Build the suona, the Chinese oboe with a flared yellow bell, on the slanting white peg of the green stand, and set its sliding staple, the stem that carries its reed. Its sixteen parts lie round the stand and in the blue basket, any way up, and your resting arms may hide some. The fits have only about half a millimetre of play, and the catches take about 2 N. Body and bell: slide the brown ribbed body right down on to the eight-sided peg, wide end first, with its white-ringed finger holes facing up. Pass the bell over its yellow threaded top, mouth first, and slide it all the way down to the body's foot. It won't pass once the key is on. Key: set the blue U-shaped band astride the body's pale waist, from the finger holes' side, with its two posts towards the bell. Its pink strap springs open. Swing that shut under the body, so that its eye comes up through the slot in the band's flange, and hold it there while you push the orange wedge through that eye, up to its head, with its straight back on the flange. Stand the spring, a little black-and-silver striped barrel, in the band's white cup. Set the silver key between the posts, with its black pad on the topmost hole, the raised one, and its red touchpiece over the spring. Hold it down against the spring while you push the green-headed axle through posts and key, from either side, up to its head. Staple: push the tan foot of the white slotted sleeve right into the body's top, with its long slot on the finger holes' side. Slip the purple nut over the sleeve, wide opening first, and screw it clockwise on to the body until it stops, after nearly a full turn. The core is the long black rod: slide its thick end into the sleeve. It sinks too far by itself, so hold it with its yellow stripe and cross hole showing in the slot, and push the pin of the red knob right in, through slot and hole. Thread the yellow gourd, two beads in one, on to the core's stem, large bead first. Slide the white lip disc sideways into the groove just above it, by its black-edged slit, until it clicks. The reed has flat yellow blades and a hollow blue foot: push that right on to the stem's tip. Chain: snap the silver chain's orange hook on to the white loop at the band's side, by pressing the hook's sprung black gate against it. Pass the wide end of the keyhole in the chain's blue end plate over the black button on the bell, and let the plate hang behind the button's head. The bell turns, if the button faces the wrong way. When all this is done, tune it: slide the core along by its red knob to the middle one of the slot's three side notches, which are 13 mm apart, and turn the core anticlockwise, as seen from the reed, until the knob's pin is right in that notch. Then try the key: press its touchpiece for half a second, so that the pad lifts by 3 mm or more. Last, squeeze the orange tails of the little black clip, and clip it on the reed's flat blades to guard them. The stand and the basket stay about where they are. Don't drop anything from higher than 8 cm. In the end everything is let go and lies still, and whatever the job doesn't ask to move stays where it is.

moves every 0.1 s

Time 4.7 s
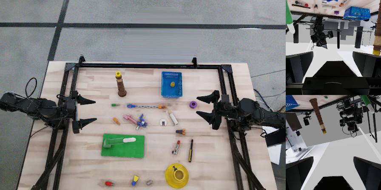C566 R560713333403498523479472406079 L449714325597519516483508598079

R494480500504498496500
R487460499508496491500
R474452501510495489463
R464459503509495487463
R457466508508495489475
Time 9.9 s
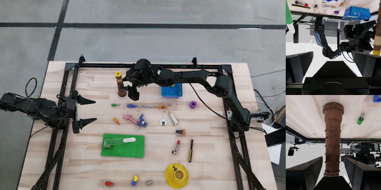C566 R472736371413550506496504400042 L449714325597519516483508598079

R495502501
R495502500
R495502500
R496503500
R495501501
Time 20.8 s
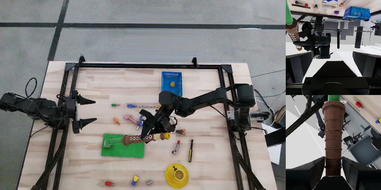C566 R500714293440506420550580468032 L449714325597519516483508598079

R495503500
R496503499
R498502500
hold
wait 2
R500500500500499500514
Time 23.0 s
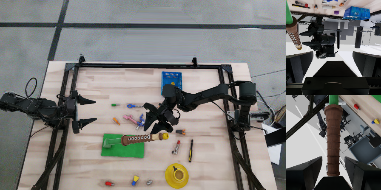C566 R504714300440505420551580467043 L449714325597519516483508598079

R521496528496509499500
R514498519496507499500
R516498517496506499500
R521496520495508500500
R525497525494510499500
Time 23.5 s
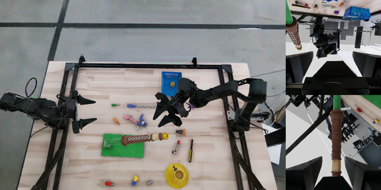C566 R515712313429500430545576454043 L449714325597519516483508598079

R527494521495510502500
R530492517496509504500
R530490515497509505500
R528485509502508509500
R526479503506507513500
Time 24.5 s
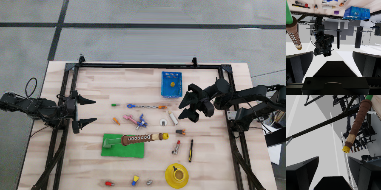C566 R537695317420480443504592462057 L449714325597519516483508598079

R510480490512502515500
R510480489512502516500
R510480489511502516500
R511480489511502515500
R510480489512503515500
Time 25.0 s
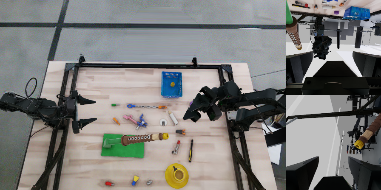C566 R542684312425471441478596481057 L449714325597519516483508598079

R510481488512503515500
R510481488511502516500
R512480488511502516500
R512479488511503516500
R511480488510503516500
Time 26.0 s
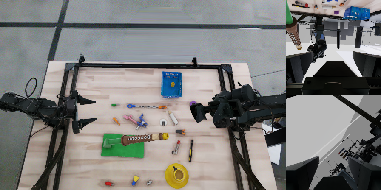C566 R553664299438455436430569519057 L449714325597519516483508598079

R501478481507509514500
R494478476507511512500
R483494476506511502500
R476508478504509494500
R476513481503506491500
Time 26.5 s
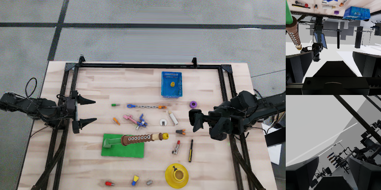C566 R547661288431458441430561538057 L449714325597519516483508598079

R478517483504505489500
R479521483505505488500
R483520485504504489500
R486522485505503490500
R486527484506504488500
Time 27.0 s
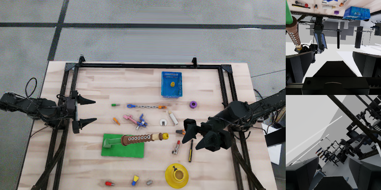C566 R538672279421477443446570547057 L449714325597519516483508598079

R488524485505503490500
R490525487506503490500
R490528486507503488500
R492526488506502489500
R494527488507502490500
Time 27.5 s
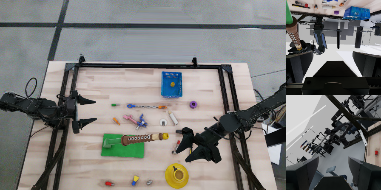C566 R534684273416498446461572557057 L449714325597519516483508598079

R495531487509502490500
R497526488508502491500
R499526490508502491500
R500531488510503490500
R500526491509502492500
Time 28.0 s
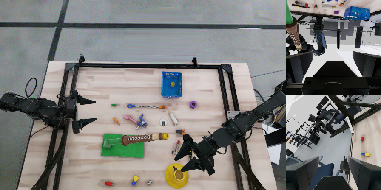C566 R533700267416522451476567570057 L449714325597519516483508598079

R502525492510502493500
R504530490512501492500
R504524492510501494500
R505523494511501494500
R508528493514501493500
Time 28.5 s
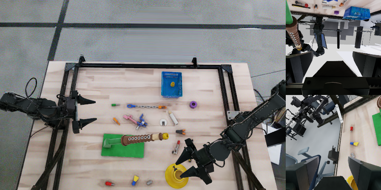C566 R535713263418540458485554583057 L449714325597519516483508598079

R511534493517501492500
R512533495517500492500
R513529496518500493500
R513526497518499494500
R508516498511499497500
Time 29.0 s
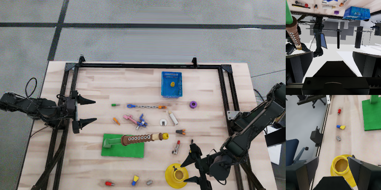C566 R541728260425560473489529595057 L449714325597519516483508598079

R507513500509499498500
R509513500510499498500
R509513500511499498500
R506509500508500498500
R504507500506500499500
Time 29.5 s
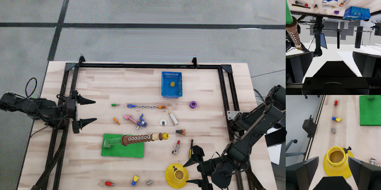C566 R545734261427566482488514598057 L449714325597519516483508598079

R504505500506499499500
R505505500506499499500
R504504500505499499500
R503505500504499499500
R502504500503500500500
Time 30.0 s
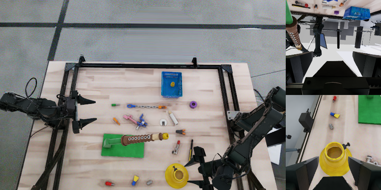C566 R547736261428568487487506599057 L449714325597519516483508598079

R504504500504500500500
R504504500504499499500
hold
hold
hold
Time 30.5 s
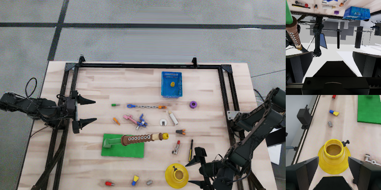C566 R548737261429569489486502599057 L449714325597519516483508598079

hold
R493505499
R487509498499500501500
R487510498
R491508498
R493507499
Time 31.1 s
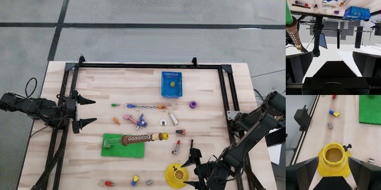C566 R543741260428569489486502599057 L449714325597519516483508598079

R493506499
R496503499
R497503499
R497503499
R496503499
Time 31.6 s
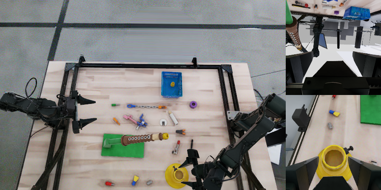C566 R541743260428569489486502599057 L449714325597519516483508598079

R496504499
R496503499
R498503500
hold
hold
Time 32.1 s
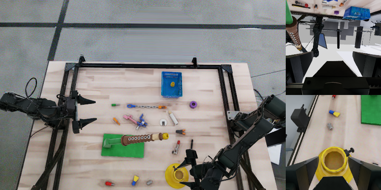C566 R540744260428569489486502599057 L449714325597519516483508598079

hold
hold
R500500500500500500460
R500500500500500500460
R500500500500500500460
R500501500500500500460
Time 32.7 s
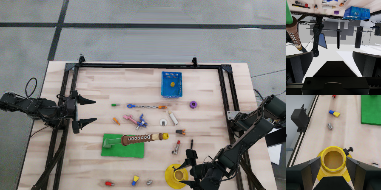C566 R540744260428569489486502599047 L449714325597519516483508598079

R500500500500500500460
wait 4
R500488500
R500477500
R501479500496502500490
R501487500491505500490
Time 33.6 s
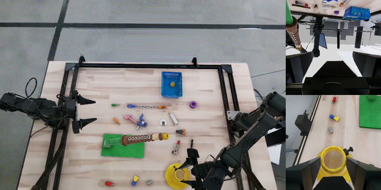C566 R540738260428569488488505599047 L449714325597519516483508598079

R502492500487508499490
R502492500484509498490
R502492500483509497490
R502492500483509497490
R502491500483510497490
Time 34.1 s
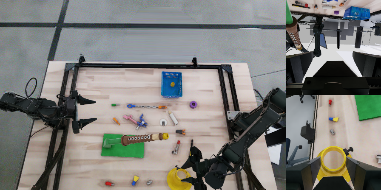C566 R541734260428567481504532595047 L449714325597519516483508598079

R502491500483510497490
R503491500483509497490
R503491500483509497490
R503491501482509497490
R503491501483509496490
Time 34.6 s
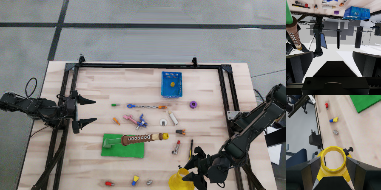C566 R542730261428564474522557579047 L449714325597519516483508598079

R503491500483509496490
R503490500483509496490
R503491501483509496490
R503491501482508495490
R503492501482508495490
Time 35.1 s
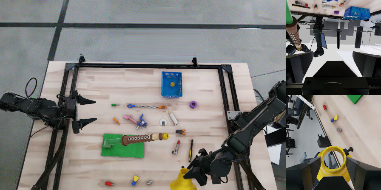C566 R544726262428561466538575555047 L449714325597519516483508598079

R503492501483509495490
R504492501483509495490
R504491501483508494490
R504492502483508494490
R503492502483508494490
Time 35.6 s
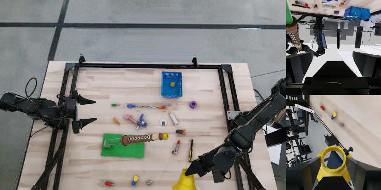C566 R545722263428557460552582525047 L449714325597519516483508598079

R504493502483508493490
R504492502483508493490
R503492503483508494490
R504493503484507493490
R503492502483507493490
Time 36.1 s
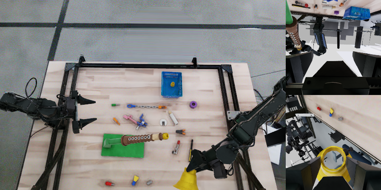C566 R547719264428554455561579496047 L449714325597519516483508598079

R504493502483507493490
R504493503483508493490
R504494503484508492490
R504493503483507492490
R504494503483507492490
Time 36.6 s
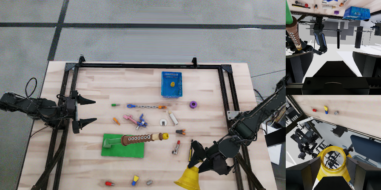C566 R549716265429549450569563464047 L449714325597519516483508598079

R504495503484507492490
R504494503484507492490
R504493504483507491490
R504494504483506491490
R504494503484506491490
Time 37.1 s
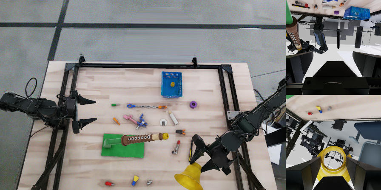C566 R552714267429545445570539440047 L449714325597519516483508598079

R504495503484506491490
R504495504484506491490
R504495504484506491490
R503495504484506491490
R503495504484506491490
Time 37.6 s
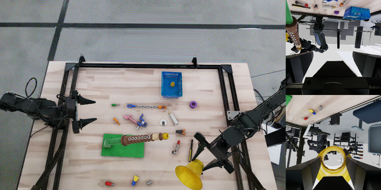C566 R554712269429540442566509426047 L449714325597519516483508598079

R503496504484506490490
R503495504484506490490
R502495504483506490490
R501495504484506491490
R501495504484506491490
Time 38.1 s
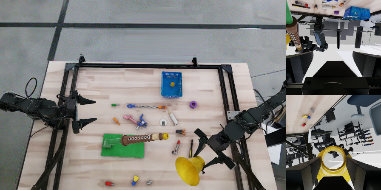C566 R555710270429536439557480421047 L449714325597519516483508598079

R500494504484506490490
R500495505484506490490
R500494505484506491490
R499495505484506491490
R499494504484506490490
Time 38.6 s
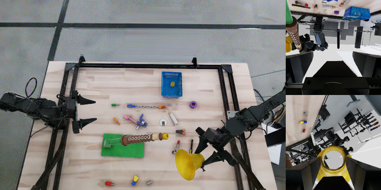C566 R555708272428531438543450425047 L449714325597519516483508598079

R499494505484506490490
R498494505483506490490
R498495505483505491490
R497494505484506491490
R497494505484506490490
